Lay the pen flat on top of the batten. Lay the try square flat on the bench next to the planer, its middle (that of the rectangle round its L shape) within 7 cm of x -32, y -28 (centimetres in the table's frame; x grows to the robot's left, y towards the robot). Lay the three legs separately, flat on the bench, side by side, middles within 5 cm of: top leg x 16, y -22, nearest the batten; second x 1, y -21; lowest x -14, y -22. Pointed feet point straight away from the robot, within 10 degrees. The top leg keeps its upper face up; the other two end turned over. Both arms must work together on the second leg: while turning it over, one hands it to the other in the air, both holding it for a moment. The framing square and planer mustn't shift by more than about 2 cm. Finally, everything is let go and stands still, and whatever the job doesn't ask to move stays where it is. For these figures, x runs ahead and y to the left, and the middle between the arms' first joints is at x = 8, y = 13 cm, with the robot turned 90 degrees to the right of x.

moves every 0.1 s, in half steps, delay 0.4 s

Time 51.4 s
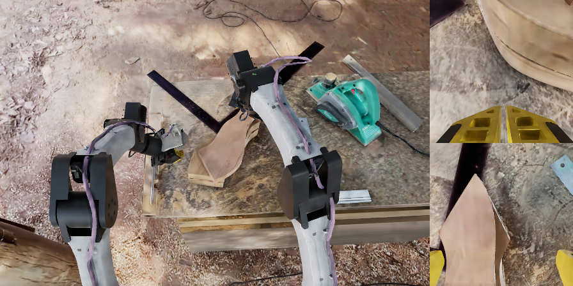C561 R530670373523590537586499449093 L474699349567573509517496402004

R520468514511506495500 L510512485491500495500
R519468512511506495500 L510512485491500495500
R519468512510506497500 L510510485493500495500
R517472512510506497500 L508508487493500495500
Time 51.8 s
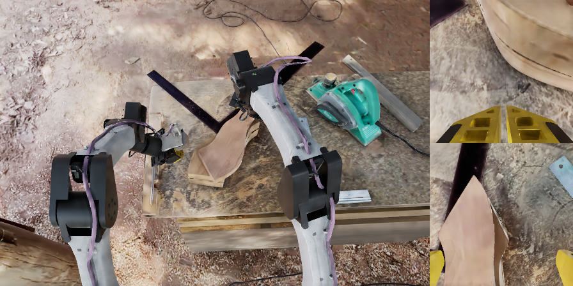C561 R530670373524590537585498448093 L474699349567573509517496402004

R517472512510504497500 L507504491
R517472512510504497500 L507502495
R517472512510504497500 L505502494
R517472512510504497500 L505502494
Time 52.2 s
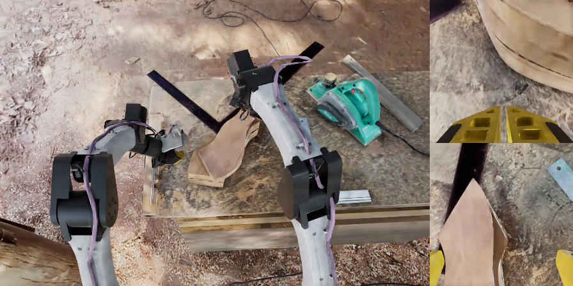C561 R531670373525589538585499448093 L475700347568573507518493402004

R515472512510504497500 L505502494
R515472512510504497500 L504502496
R513472512510504497500 L504502496
R513472512510504497500 L504502496
R511474511510504497500 L504500496
